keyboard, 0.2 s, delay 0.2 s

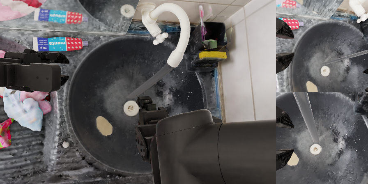R 143 626 30, 2 96 28, 11 28 -95, 45. L -70 642 142, 53 81 24, -1 29 -96, 31. Camera 726, 20 97 13, 98 -20 0

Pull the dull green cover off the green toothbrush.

R> d24 r8 w14 i2 q1 l3 L> d3 r3 s9 i1 e3 l4 x1
